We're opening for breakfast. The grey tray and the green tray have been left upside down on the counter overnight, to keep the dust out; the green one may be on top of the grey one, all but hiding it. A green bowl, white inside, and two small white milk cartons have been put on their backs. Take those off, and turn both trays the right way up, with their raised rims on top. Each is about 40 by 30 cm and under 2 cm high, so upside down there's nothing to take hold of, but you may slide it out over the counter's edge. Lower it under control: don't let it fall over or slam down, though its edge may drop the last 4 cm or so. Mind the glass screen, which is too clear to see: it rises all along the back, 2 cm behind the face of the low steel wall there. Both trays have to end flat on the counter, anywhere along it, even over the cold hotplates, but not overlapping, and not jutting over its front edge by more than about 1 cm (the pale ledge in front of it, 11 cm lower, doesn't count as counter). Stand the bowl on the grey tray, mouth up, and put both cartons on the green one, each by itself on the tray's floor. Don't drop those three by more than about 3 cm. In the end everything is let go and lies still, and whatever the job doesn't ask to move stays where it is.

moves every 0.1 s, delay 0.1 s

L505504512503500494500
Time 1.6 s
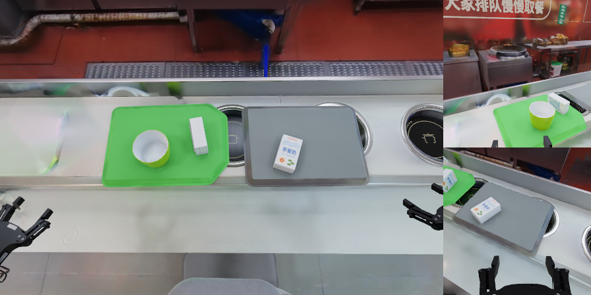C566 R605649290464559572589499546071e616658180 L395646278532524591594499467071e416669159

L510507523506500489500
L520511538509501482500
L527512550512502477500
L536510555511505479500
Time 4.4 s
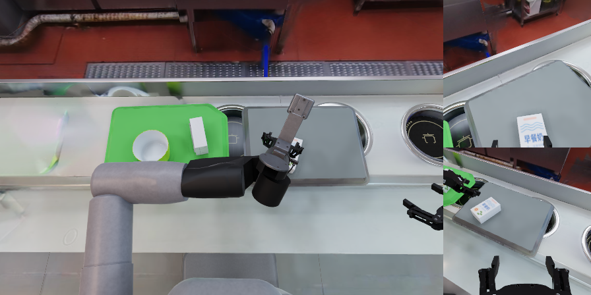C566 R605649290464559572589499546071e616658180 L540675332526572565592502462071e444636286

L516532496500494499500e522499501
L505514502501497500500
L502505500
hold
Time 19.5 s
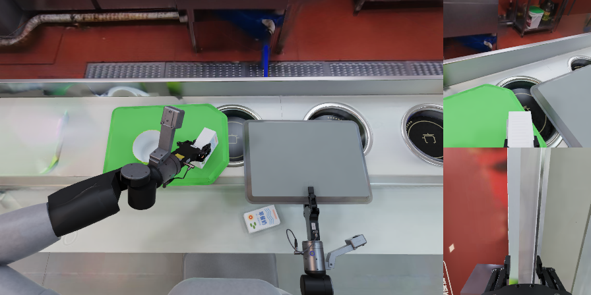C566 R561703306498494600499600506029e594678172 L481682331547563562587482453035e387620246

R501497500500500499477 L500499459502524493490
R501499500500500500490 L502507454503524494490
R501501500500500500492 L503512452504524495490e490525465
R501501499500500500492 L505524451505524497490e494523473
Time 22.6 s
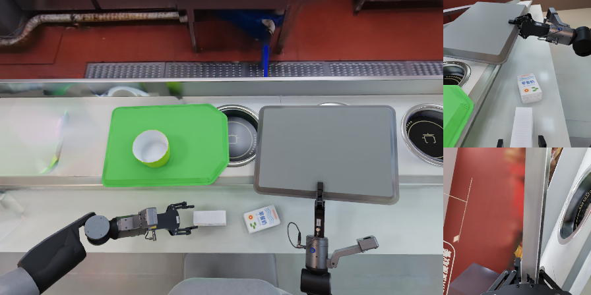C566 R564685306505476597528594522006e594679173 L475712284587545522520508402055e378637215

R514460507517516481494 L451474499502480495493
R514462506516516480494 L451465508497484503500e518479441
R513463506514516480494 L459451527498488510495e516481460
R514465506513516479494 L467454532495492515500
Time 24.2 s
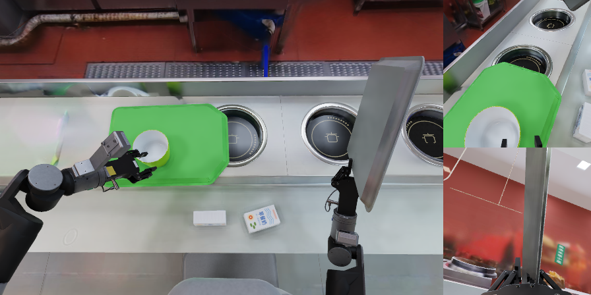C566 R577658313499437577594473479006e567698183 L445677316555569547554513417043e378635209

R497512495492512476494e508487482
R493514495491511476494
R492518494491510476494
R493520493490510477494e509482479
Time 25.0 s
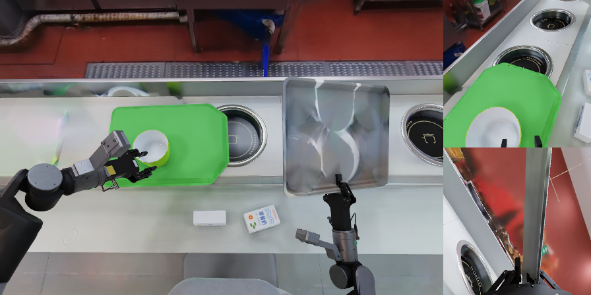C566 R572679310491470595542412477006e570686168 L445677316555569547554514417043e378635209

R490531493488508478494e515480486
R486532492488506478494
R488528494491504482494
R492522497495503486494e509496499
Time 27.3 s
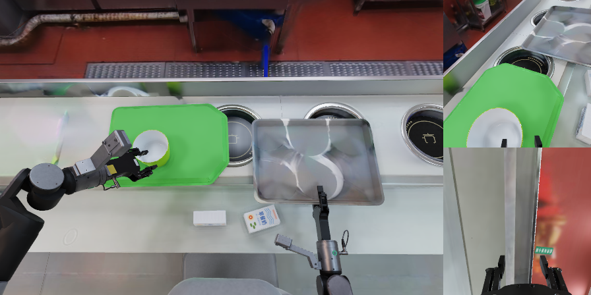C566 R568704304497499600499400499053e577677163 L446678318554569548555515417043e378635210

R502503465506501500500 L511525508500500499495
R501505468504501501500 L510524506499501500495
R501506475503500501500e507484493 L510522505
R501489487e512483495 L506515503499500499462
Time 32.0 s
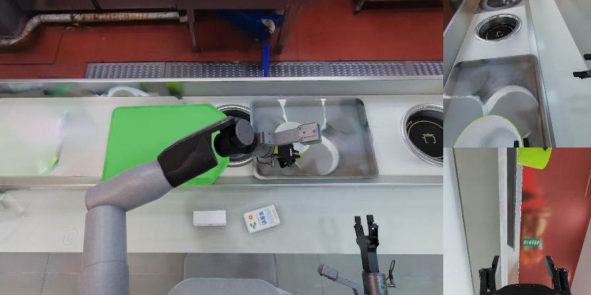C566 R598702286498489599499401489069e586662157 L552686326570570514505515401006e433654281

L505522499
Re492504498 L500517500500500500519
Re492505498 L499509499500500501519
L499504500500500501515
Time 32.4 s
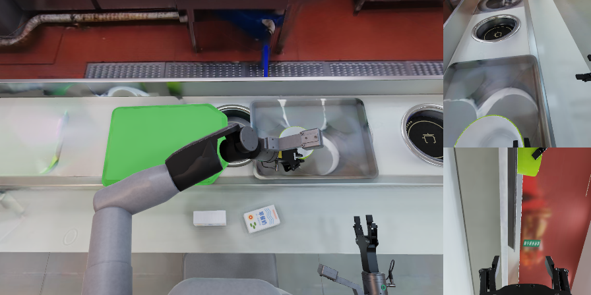C566 R598702286498489599499401489069e585662157 L555692326572568514505515401015e435658281

L499504499
L499503499
L499503500
L499502500
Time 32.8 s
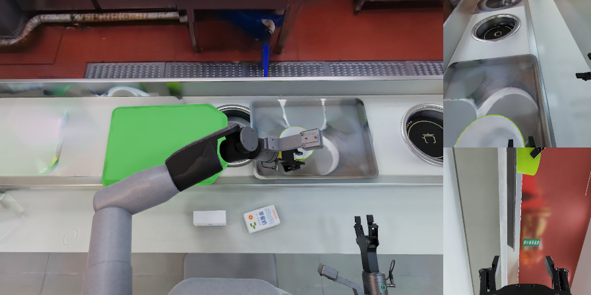C566 R598702286498489599499401489069e584663157 L555692326572568514505515401023e435658281

hold
Le501504499
Le501504499
L502500499
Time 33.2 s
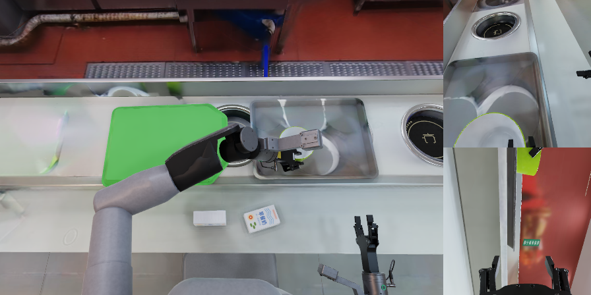C566 R598702286498489599499401489069e584663157 L554693326571569514505515401023e435658281

hold
hold
hold
hold
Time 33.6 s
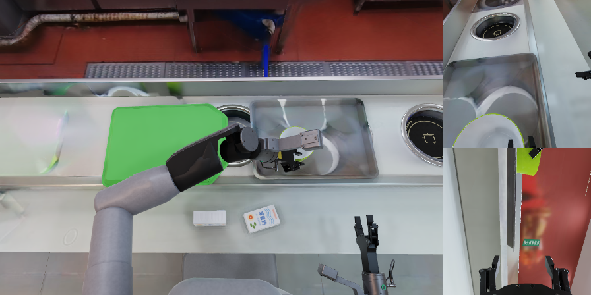C566 R598702286498489599499401489069e584663157 L555693326571569514505515401023e436659281

hold
hold
L493489498
L485478496499499500500
L477470499499496499500
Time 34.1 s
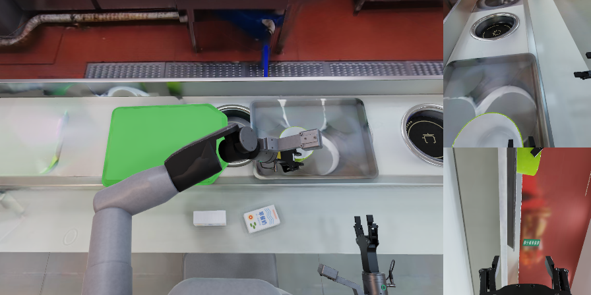C566 R598702286498489599499401489069e584663157 L553691325571569513505514401023e434659280

L472471502498493498500
L456482512495488496509
L443494519493484495509
L434505525493481495512
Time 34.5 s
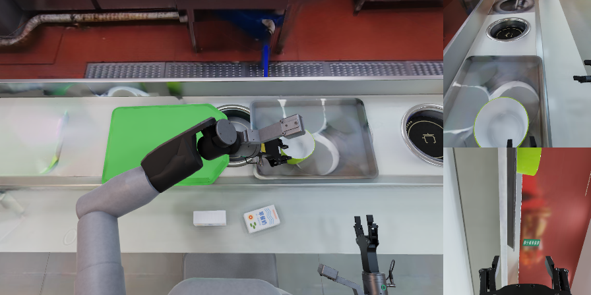C566 R598702286498489599499401489069e584663157 L539682328572567518518507402028e424659277

L436507525494481494508
L436510527496478493511
L435511527497476494508
L437513526497475494511e479519467
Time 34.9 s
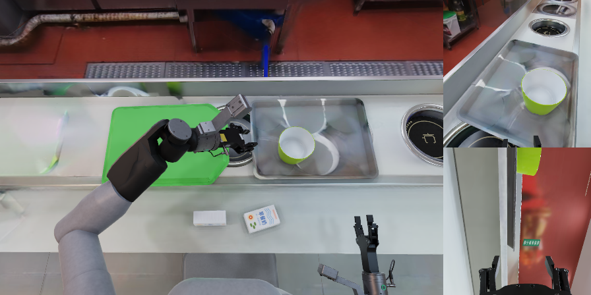C566 R598702286498489599499401489069e584663157 L514684340569563535547498412041e411667265

L438512528498474495508e484518471
L438512530498472497509
L439511530498471497506
L442510531498471498500
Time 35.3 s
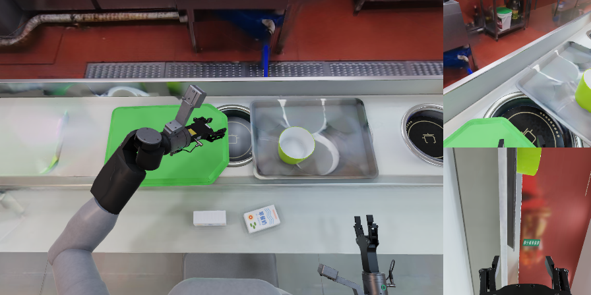C566 R598702286498489599499401489069e584663157 L488688353554561559577492437053e407675255

L443510532497472499500e510511498
L446508534496473501500e511502509
L442506538496473504500
L450502538495476505500
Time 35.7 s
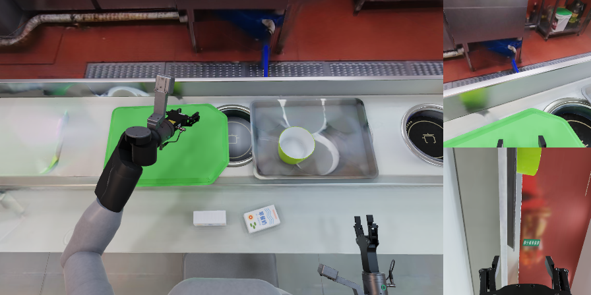C566 R598702286498489599499401489069e584663157 L466693365529563572595491469055e410681253

L454503536494478506500
L469501529495485504500e511481526
L480501521497489503500e504479520
L487499511499494504500
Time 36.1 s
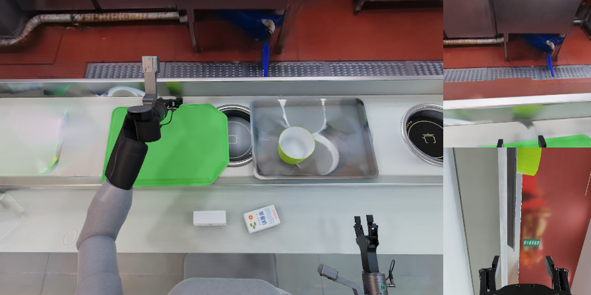C566 R598702286498489599499401489069e584663157 L448695380501570571600498501055e419677264

L498499504
hold
hold
hold
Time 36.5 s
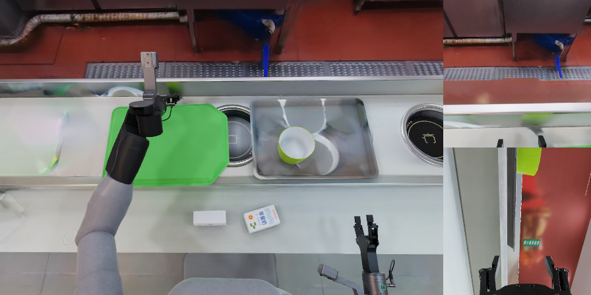C566 R598702286498489599499401489069e584663157 L446695382497571570600500505055e420675266

L501506504
L501513508
L500517509
L500517509e496493503
L500516505e494494501
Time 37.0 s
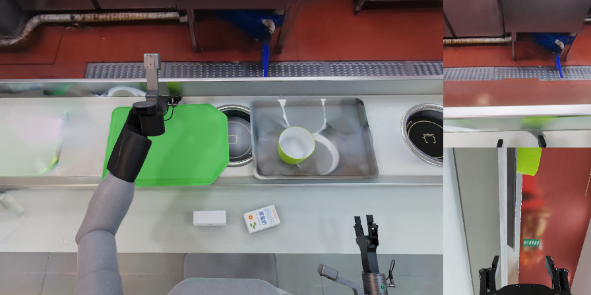C566 R598702286498489599499401489069e584663157 L446700385497571571600500504055e420674267

L497515502
L498510488
L500505476
L501502469
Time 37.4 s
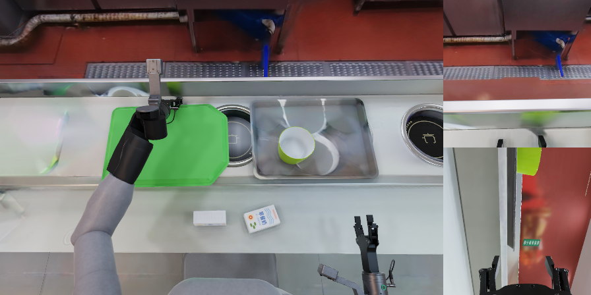C566 R598702286498489599499401489069e584663157 L446704383497571571600500505055e417674265

L501503468
L500504470
L500504472e485505481
L500492484501500498500e487498490
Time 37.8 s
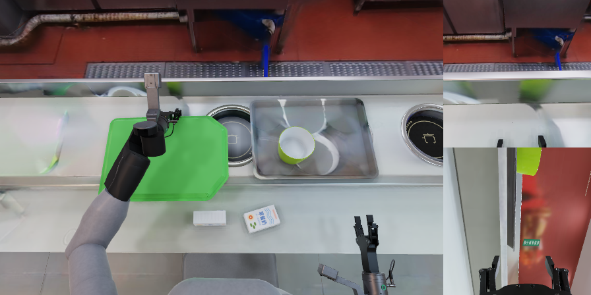C566 R598702286498489599499401489069e584663157 L447704371497571571600500505055e413679257

L499480496502500497500
L497474493509499491500
L494473486516498485500
L491483473518499482500
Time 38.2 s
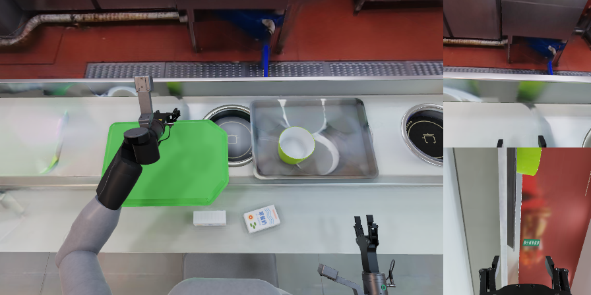C566 R598702286498489599499401489069e584663157 L447697368502566575600492504055e409679254

L492486466519499482500
L492489460519499482500
L494491457518500481500
L494494452517500481496e491497426
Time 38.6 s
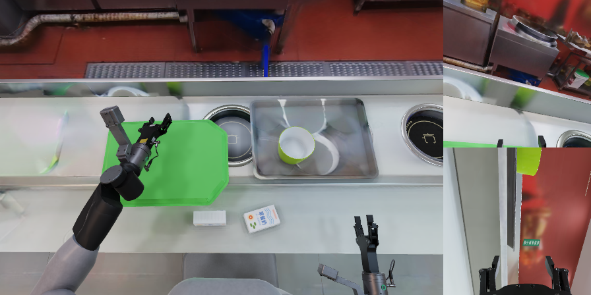C566 R598702286498489599499401489069e584663157 L445687355518535592591460497055e396681226

L495494450517500481500e500497427
L496497446516500480500
L496497443516500480500
L498500439514500479500
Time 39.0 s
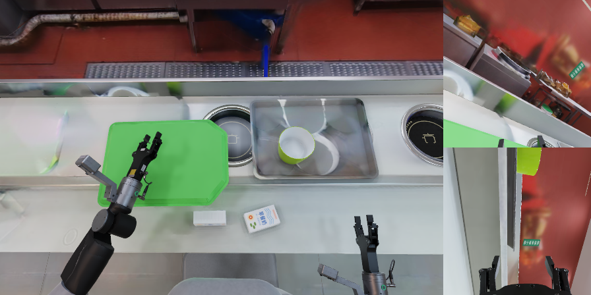C566 R598702286498489599499401489069e584663157 L443681336525502597576437482052e396679198

L498500437513499477500
L500503435511499476500e538493438
L501506434509499476500e543489442
L503514436504497475500
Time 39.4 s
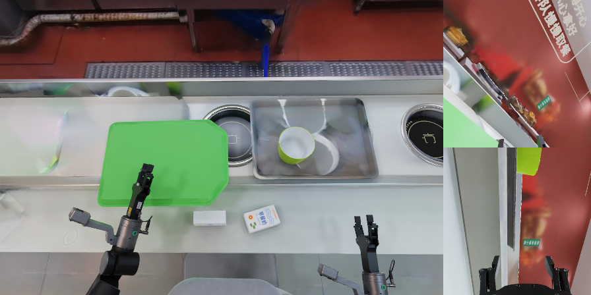C566 R598702286498489599499401489069e584663157 L444679313523477594554423468052e404677176

L506519437500496475500
L512532448493496475500
L514543458486495476500
L514546478483494480500
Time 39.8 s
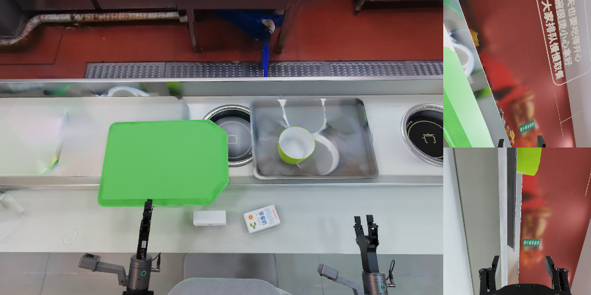C566 R598702286498489599499401489069e584663157 L446688287507472596522407471052e420669157

L513547493482494483500e527502490
L509533505488495488500e522511497
L505521510493496491500
L502509508497498496500
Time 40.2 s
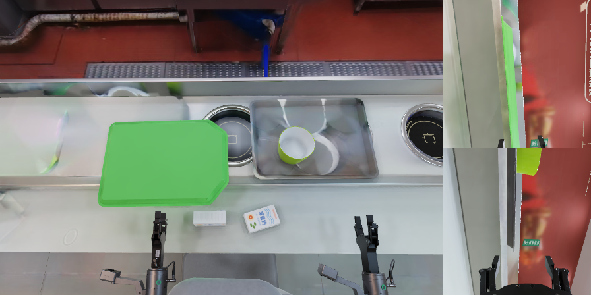C566 R598702286498489599499401489069e584663157 L450703284496492600504400492052e428668153

L501502503
hold
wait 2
L498500510500501500500
L496500519
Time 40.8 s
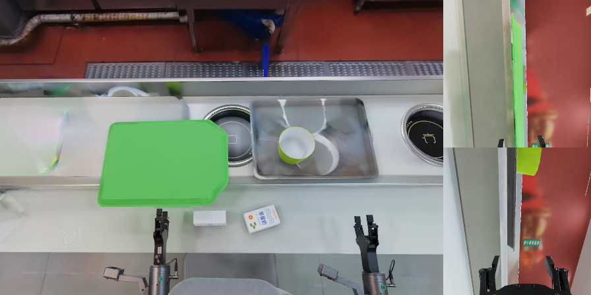C566 R598702286498489599499401489069e584663157 L451706287495495600500400495052e430671154

L495498526501501500494
L496498528501501500494
L497497526501501500494
L498497523
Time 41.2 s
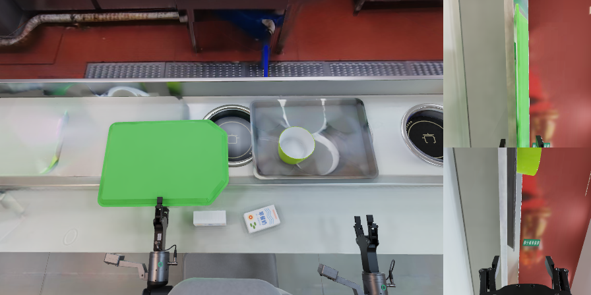C566 R598702286498489599499401489069e584663157 L450706295496496600500400496047e429677159

L499495514501500500474
L499492505501500500475
L500494501500500500464
L500496500500500501477
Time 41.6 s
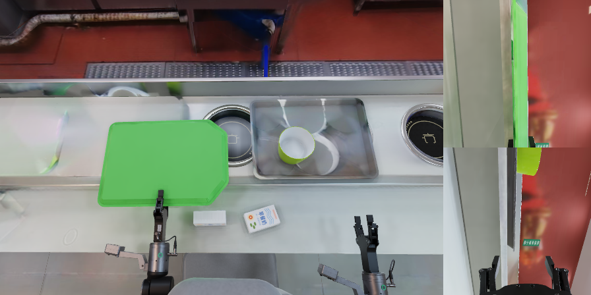C566 R598702286498489599499401489069e584663157 L449704301496495600499400495017e429682163

L499498499500500501490
L499501499499500500495
L499501499500500500495e504499498
L499501499500500500495e504500498
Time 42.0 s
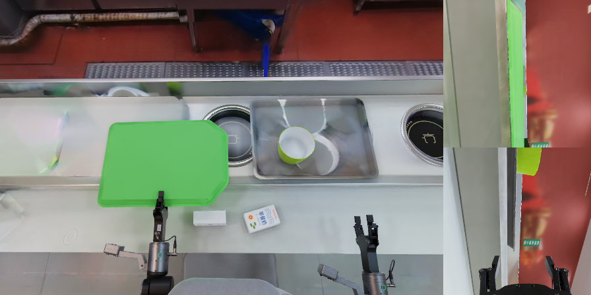C566 R598702286498489599499401489069e584663157 L449703301496495600500400494006e429682162

hold
hold
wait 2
L500490500504500500495
L500478500509500501495
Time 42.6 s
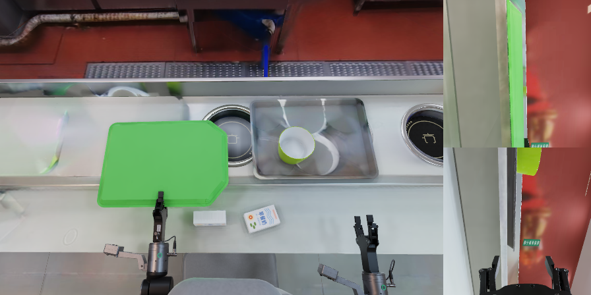C566 R598702286498489599499401489069e584663157 L449703301496494600500400494006e430681162

L500465501510498508495
L499454502510496515495
L498449503514492518495
L497449504518490520495e517516509
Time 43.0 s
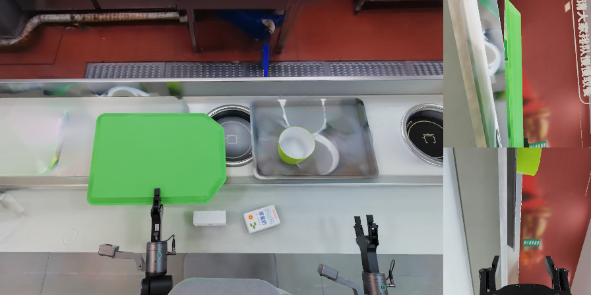C566 R598702286498489599499401489069e584663157 L448691301493481598516403483005e431682162

L496454505519488520495
L494459504518487520495
L494462504516487521495
L493463504515487521495
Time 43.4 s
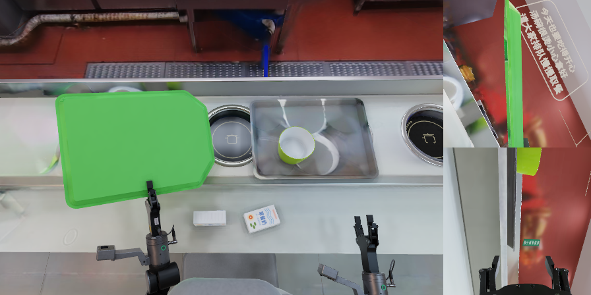C566 R598702286498489599499401489069e584663157 L446675302487456589547418467005e437689167

L490466504514485521495
L490467503513485522495
L490471503510484523495
L490473503508483524495
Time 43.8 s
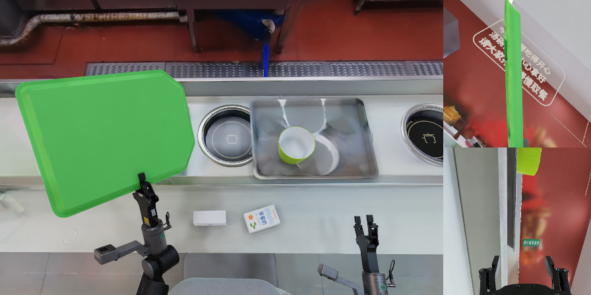C566 R598702286498489599499401489069e584663157 L443663304487437577577444468005e442696175

L489477502506484523495e505509516
L489480501505484523495e502507513
L491484501503484524495
L491487501501484524495
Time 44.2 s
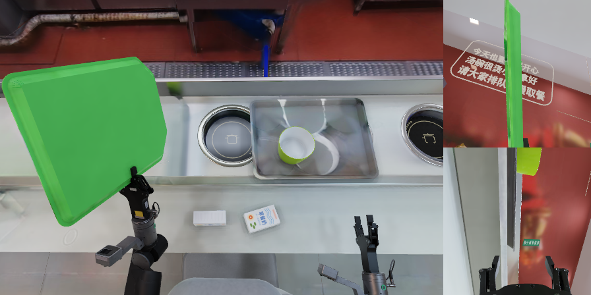C566 R598702286498489599499401489069e584663157 L440656305494429570596477485005e445699180

L490491501498484524495
L491495500497484524495e497499498
L493498499496485524495e493497494
L497501499494486524495
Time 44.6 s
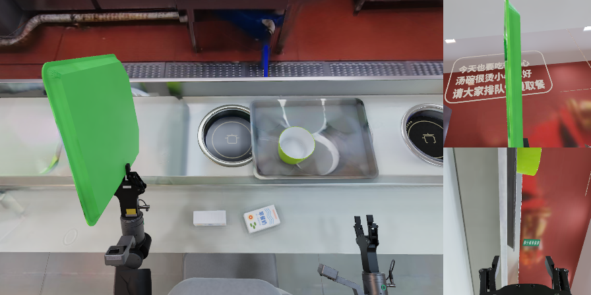C566 R598702286498489599499401489069e584663157 L436655306501431572600507506005e448700181

L497506498493486524495
L496508497492486523495e497492486
L498512498491487523495e491489483
L502514497491489524495
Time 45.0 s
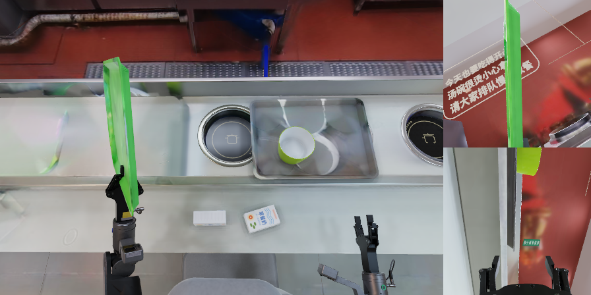C566 R598702286498489599499401489069e584663157 L436660306509443582585547523005e449697176

L502518497490488523495
L501520497489487522495e497486480
L504523497489488522495e490483478
L510526496488491523495
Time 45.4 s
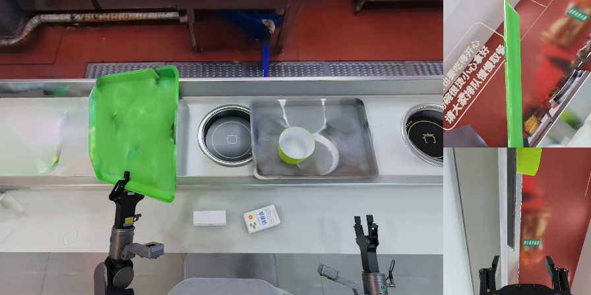C566 R598702286498489599499401489069e584663157 L436669306510461591558577526005e449692169

L510530496487490522496
L509531496488489521496e496483483
L510535497488490520496e488484484
L515539497487492520496
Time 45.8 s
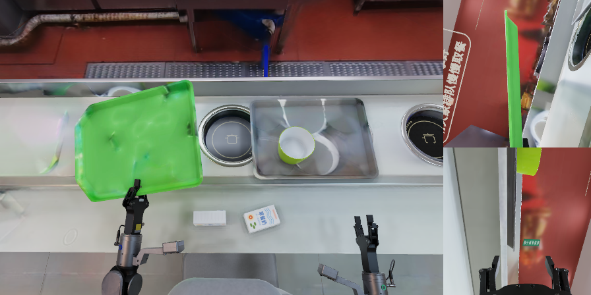C566 R598702286498489599499401489069e584663157 L439684304505482598524596516004e448686162

L513535497490493516496
L509530498494494513496e491497498
L505524500495497507496e481499500
L506519501495501502496
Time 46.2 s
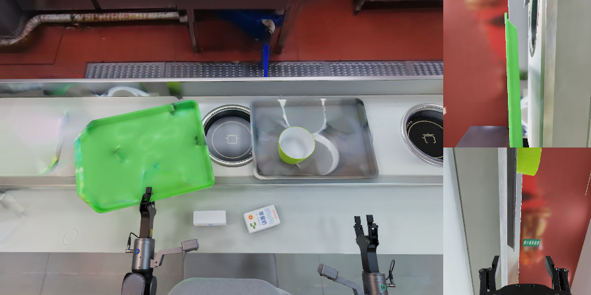C566 R598702286498489599499401489069e584663157 L442699303497496600501600504004e446683159

L502516501495501500496
L500515501495500499496
L501506502498500500540e489500502
L501499502500500500540e487500502
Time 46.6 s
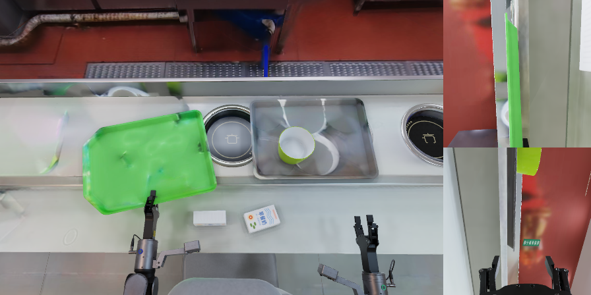C566 R598702286498489599499401489069e584663157 L443707303498504600500600496004e444683159

L502499501500501500540
L502499501500500500522
L501499501500500500509
hold
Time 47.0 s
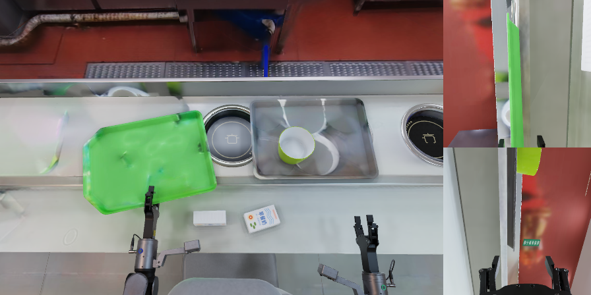C566 R598702286498489599499401489069e584663157 L443707303498504600500600496052e440682160

hold
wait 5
L490499487502500500500
L480498473503500500500
L471502461503500501500
